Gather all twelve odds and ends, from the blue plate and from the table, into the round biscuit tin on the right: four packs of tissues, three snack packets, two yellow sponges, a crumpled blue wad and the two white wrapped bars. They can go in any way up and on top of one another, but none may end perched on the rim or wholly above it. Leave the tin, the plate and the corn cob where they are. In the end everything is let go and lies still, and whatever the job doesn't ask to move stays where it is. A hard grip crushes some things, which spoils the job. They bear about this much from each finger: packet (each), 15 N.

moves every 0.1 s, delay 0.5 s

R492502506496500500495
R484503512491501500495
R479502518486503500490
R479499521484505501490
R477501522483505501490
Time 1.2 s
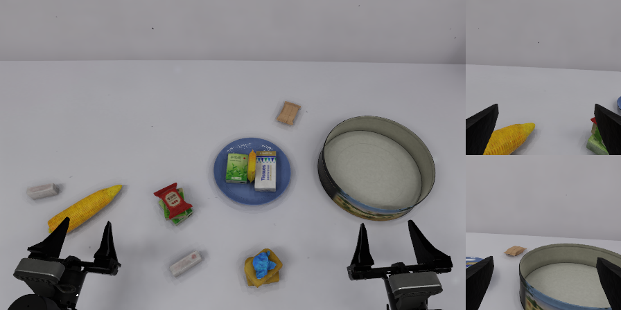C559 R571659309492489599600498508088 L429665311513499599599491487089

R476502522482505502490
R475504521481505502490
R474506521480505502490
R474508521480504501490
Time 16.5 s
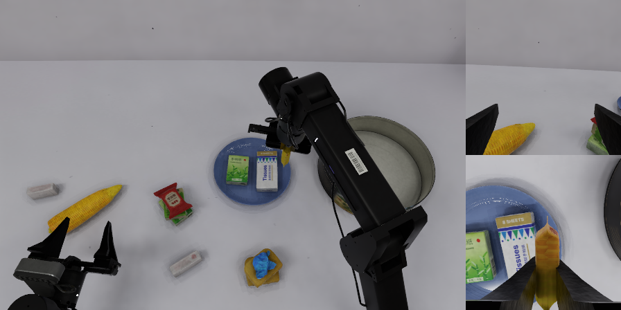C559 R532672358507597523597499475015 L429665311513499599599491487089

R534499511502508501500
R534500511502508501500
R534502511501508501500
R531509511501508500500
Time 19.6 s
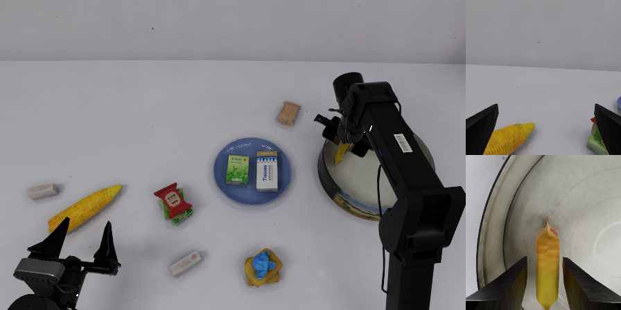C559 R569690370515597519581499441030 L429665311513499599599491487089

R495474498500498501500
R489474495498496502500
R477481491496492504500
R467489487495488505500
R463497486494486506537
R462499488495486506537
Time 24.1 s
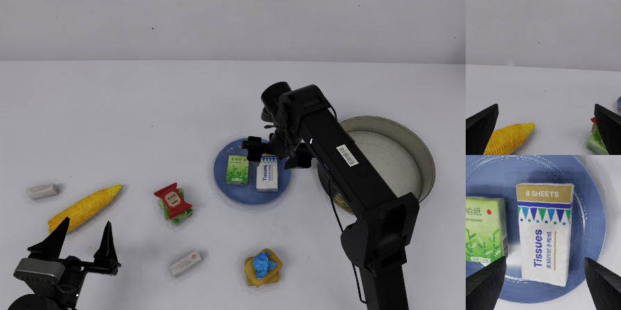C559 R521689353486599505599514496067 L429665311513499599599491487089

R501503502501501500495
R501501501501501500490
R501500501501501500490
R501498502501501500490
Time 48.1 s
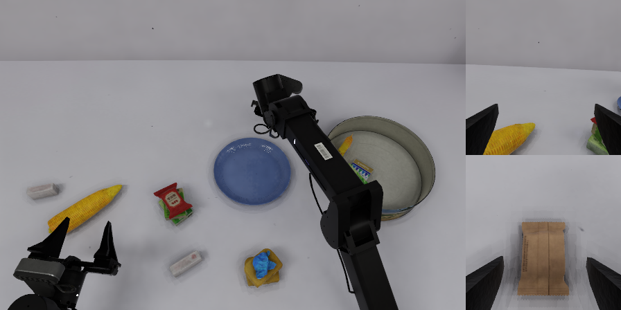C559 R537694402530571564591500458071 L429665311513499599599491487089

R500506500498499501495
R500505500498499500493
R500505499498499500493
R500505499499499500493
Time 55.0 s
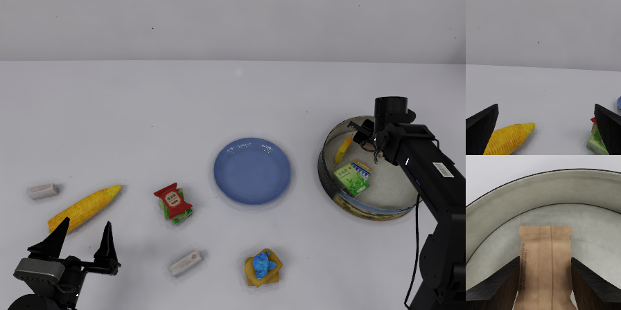C559 R590691373526582551581509443042 L429665311513499599599491487089

R499503501500499502519
R499502501500499502511
R499502500
R498502501
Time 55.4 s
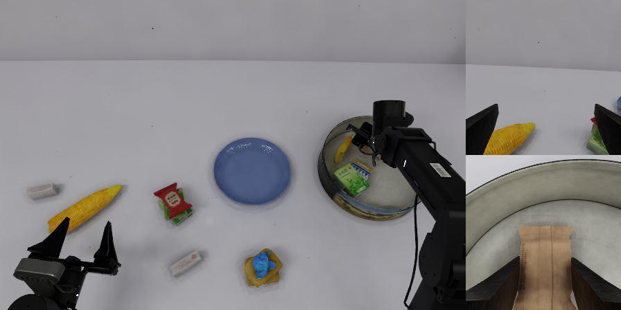C559 R590693373526582551581509443042 L429665311513499599599491487089

R499502501
hold
hold
hold
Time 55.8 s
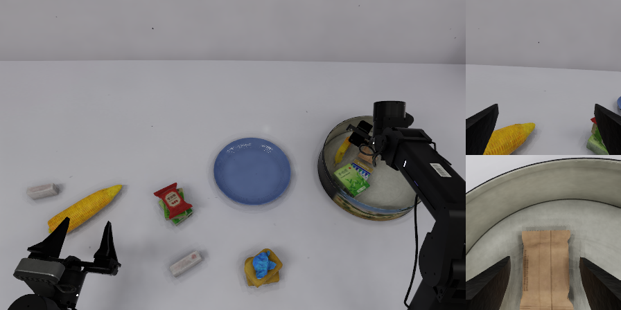C559 R590693373525582551581510443059 L429665311513499599599491487089

hold
R500490500
R500480500
R498469498498498500500
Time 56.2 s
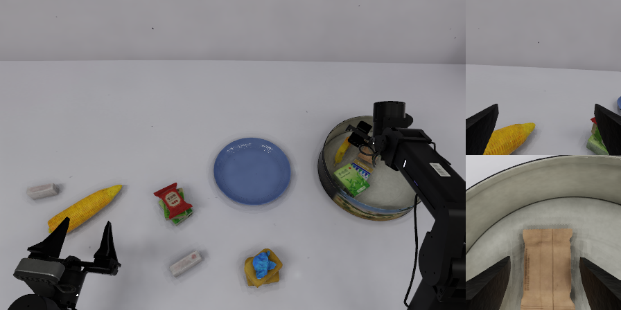C559 R590694373524583551582511443059 L429665311513499599599491487089

R497463495497497500500
R493464490495496500514
R489467486493495501514
R483473480492494501507
R479477476493494501500
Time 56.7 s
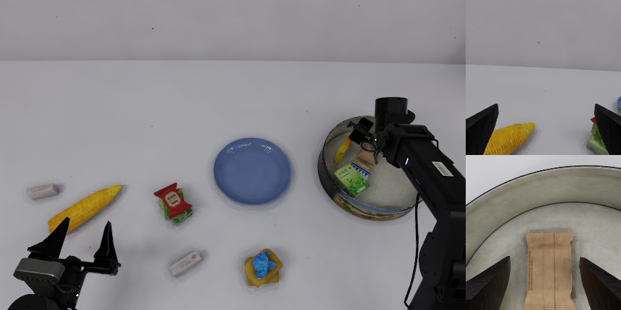C559 R590688374524583551582511444059 L429665311513499599599491487089

R476483473493495501500
R474487472493495501500
R474492471493495501500
R473496470494495501500
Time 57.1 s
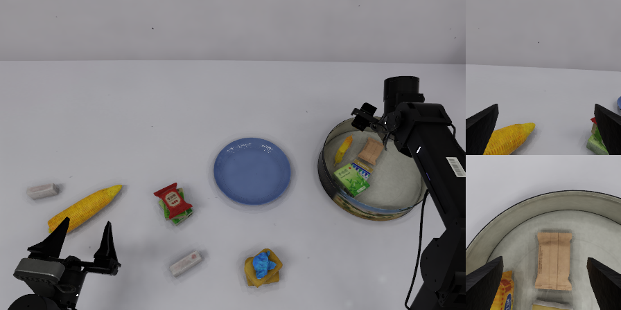C559 R587674371521586547585508448072 L429665311513499599599491487089

R473499469493496501500
R473500470493496502500
R474501470493496502500
R475501469494496501500
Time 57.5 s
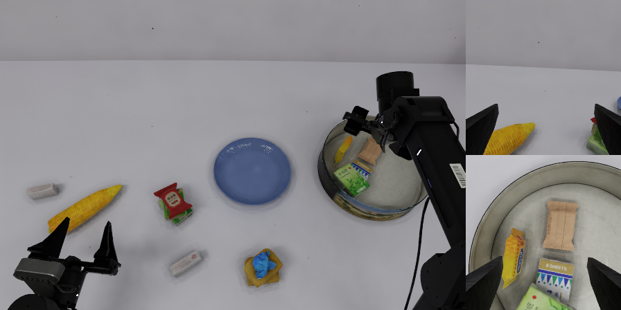C559 R577669361516589542589505454072 L429665311513499599599491487089

R474500469494496501500
R474500470494496501500
R475500470493496501500
R475500469493496501500
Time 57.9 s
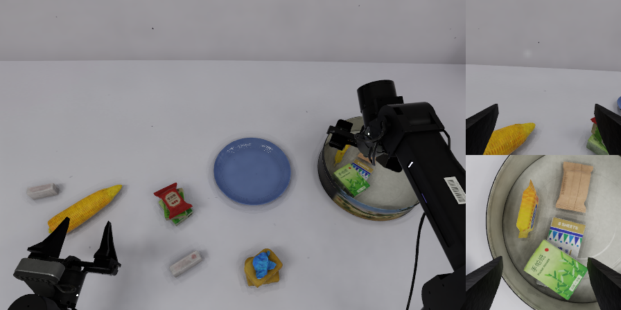C559 R567668351512593536592503460072 L429665311513499599599491487089

R475500468493496501500
R475500468493496501500
R475500469493496501500
R475500469493497501500
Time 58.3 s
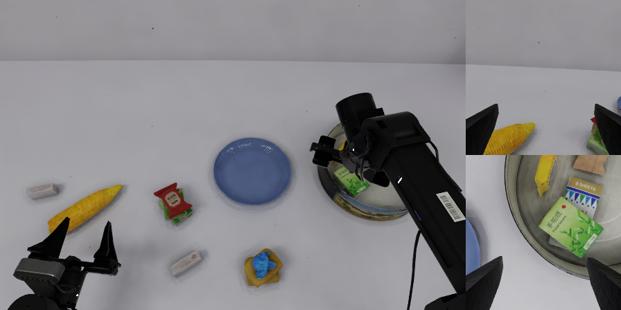C559 R557668340509595530594502466072 L429665311513499599599491487089

R476500469494497500500
R476500468494496500500
R476500468493496501500
R477500468493497501500
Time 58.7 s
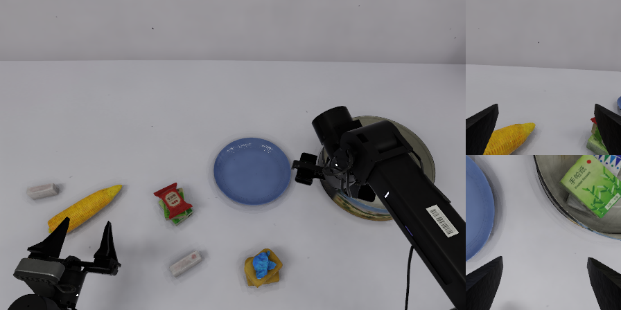C559 R546668330506597523596501473072 L429665311513499599599491487089

R477500468493497500500
R477499469493496500500
R477499469493496500500
R477499471494497500500
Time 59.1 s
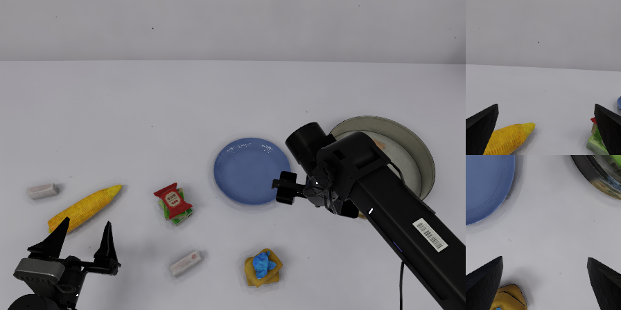C559 R536668319503599517598500480072 L429665311513499599599491487089

R487499480496499500500
R490499483496499500500
R489499483496499499500
R488499481496498499500
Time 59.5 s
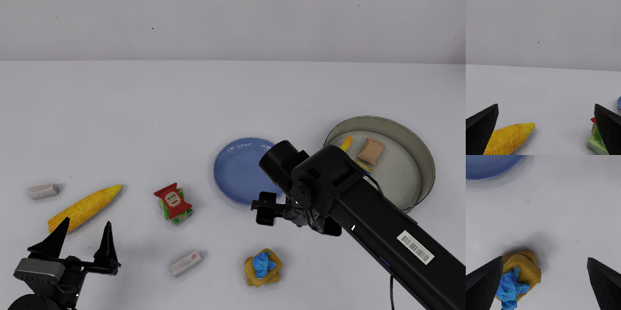C559 R526668308501600509599500486072 L429665311513499599599491487089

R493499485497499499500
R496499489497500499500
R495499490
R496499489498499499500
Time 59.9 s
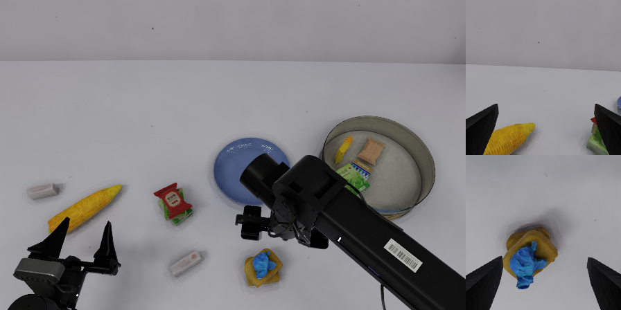C559 R520668302500600505599501489072 L429665311513499599599491487089

R497499490
R498499491
R498499492498500499500
R499499493
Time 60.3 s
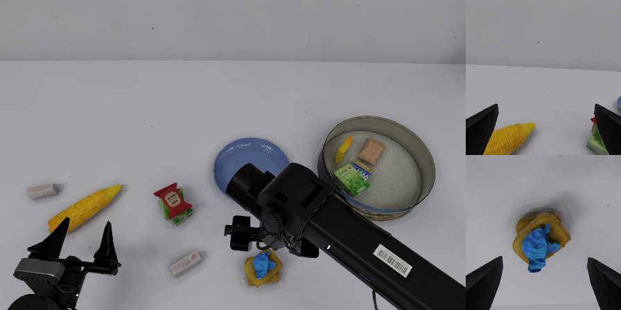C559 R516668298499600502600501491072 L429665311513499599599491487089

R499499493
R500499494
R502499496
R503499497
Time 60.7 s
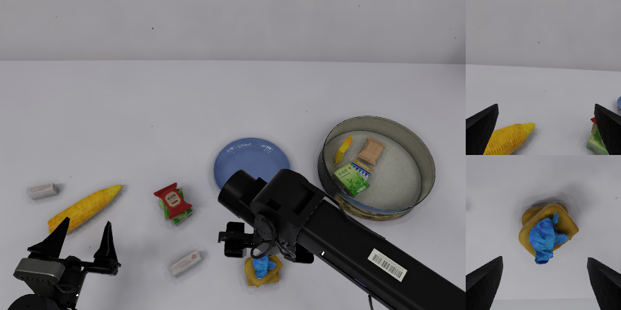C559 R514668295499600501600501493072 L429665311513499599599491487089

R503499497
R503499497
R504499497
R503499498
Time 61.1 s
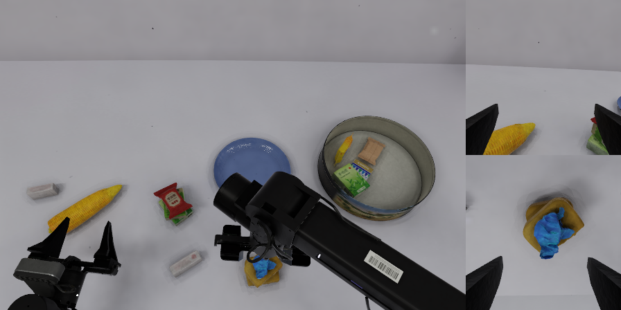C559 R513668294499600500600501493072 L429665311513499599599491487089

R502499499
hold
hold
hold
hold
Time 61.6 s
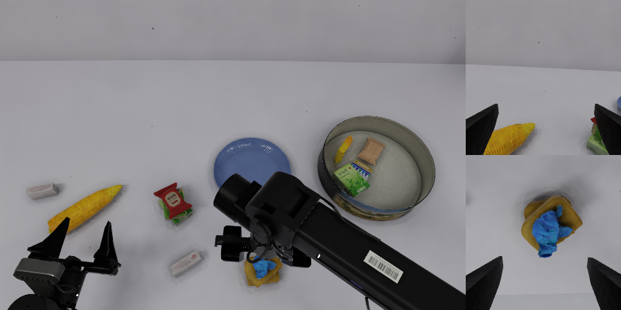C559 R513668294500600499600500493072 L429665311513499599599491487089

hold
R500509500500501500500
R501518500500503500500
R500527500500505500500
R499531501501506501500
R498528502501504501500
R498523502
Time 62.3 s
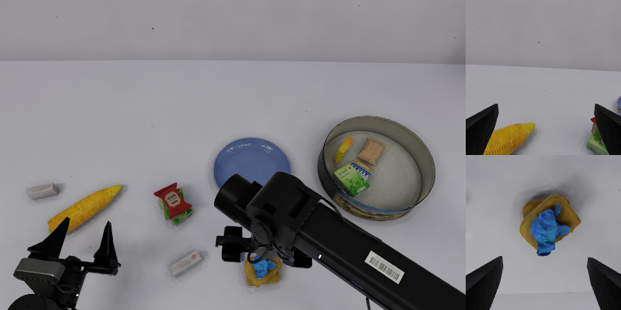C559 R514669293500600499600500492072 L429665311513499599599491487089

R498517502
R499513501
R499508501501500501495
R499504501500500500495
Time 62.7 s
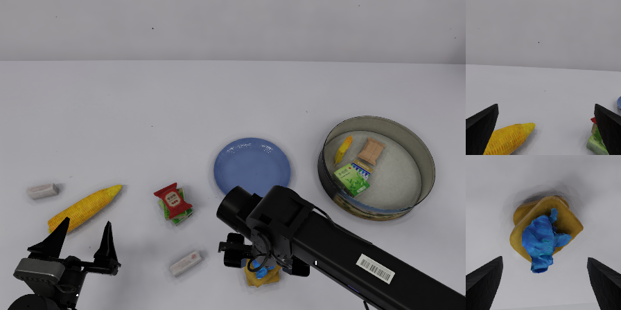C559 R514680293501600498599499487072 L429665311513499599599491487089

R499501501500500500493
R500500501500500500493
R500500500500500500493
R500501500500500500493
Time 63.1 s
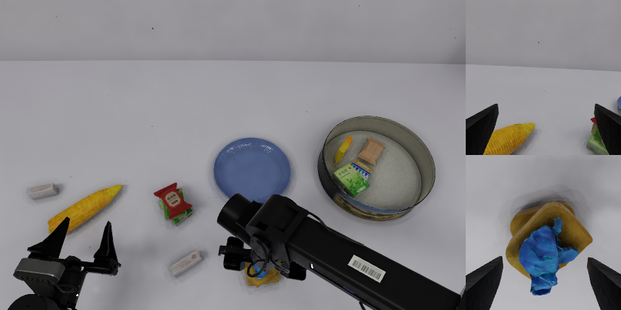C559 R514685293500600499599500486071 L429665311513499599599491487089

R500501501500500500493
R500501500500500500493
R500500500500500500493
R500500500500500500493
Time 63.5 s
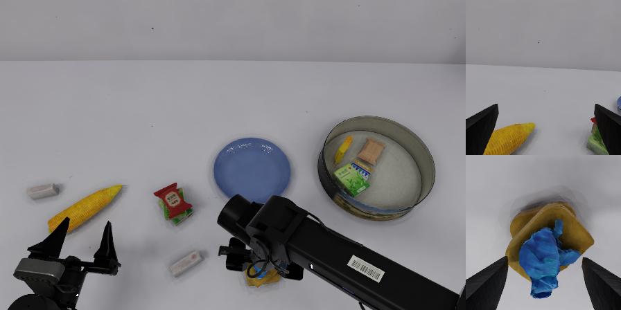C559 R514685293500600499599500486061 L429665311513499599599491487089

R500500500500500500493
R500500500500500500493
R500500500500500500493
R500500500500500500493
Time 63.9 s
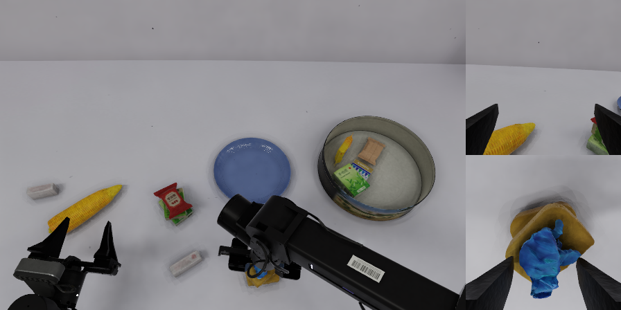C559 R514685293500600499599500486051 L429665311513499599599491487089

R500500500500500500493
R500500500500500500495
R500500500500500500495
R500493500500500500506
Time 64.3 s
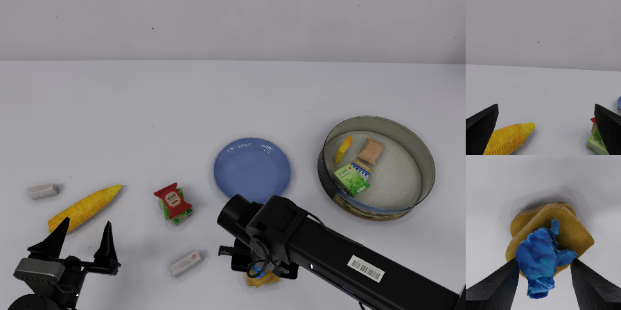C559 R514685293500600499599500486043 L429665311513499599599491487089

R500485500
R500475500
R501469499
R502469498
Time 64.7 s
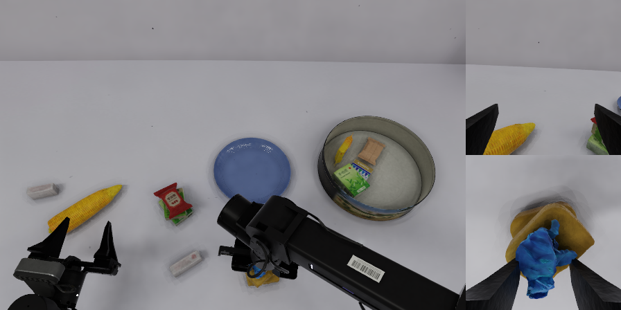C559 R514685293500600499599500486042 L429665311513499599599491487089

R503471498
R503481498
R503490498
R502496498
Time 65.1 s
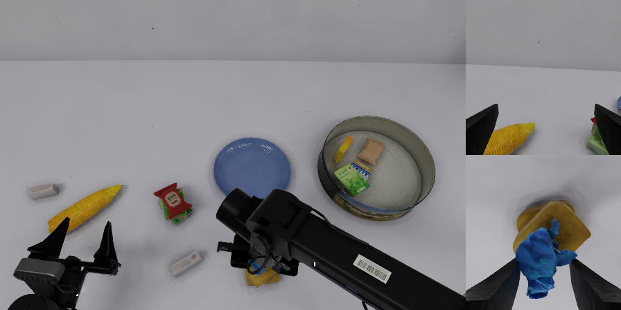C559 R513677294499600500599501486042 L429665311513499599599491487089

R501498499
hold
hold
hold
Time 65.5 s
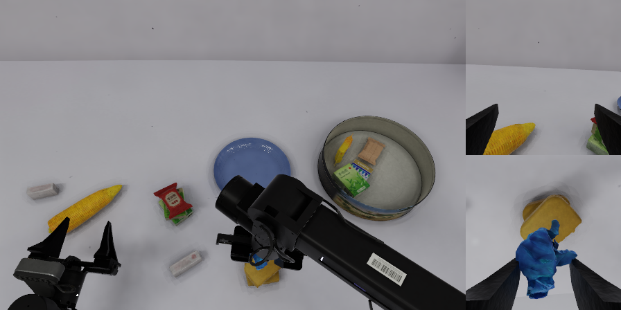C559 R514669293500600499599500486042 L429665311513499599599491487089

R508500507
R515500514
R523500521
R526500523
R528500525
R528500525
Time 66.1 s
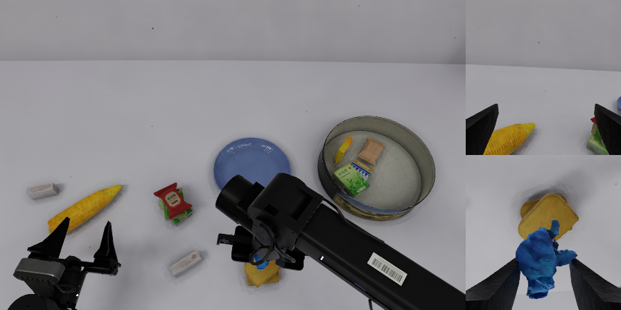C559 R514668294500600499599500486042 L429665311513499599599491487089

R527500525
R526500525
R527500525
R527500525
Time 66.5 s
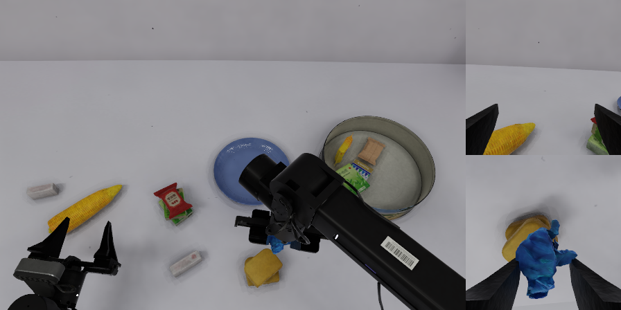C559 R524668303500600499599500484042 L429665311513499599599491487089

R527500525
R526500525
R526500525
R527500525
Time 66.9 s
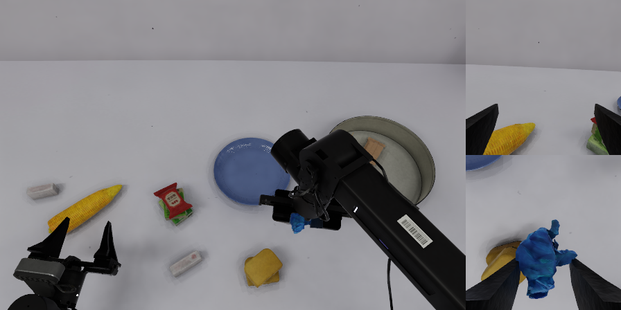C559 R535668313500600499599500484042 L429665311513499599599491487089

R527500525
R526500525501498501500
R526500525502498501500
R526500526503498501500
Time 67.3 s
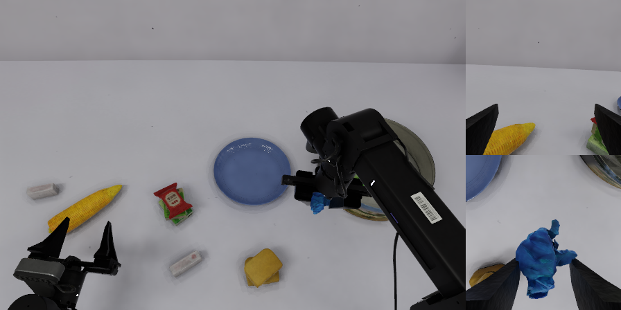C559 R545668323500600499599500484042 L429665311513499599599491487089

R526500526503498501500
R526500526503499500500
R526502526
R525504525
